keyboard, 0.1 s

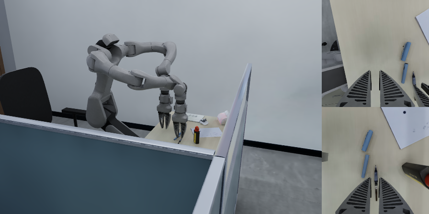R 127 829 1702, 1 100 3, 93 0 -37, 22. L 26 810 1816, -1 100 -4, 89 -1 -46, 23. Camera 869, 0 34 94, 100 0 0

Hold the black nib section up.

R> a1 f2 s1 k1 L> a4 w1 i1 e1
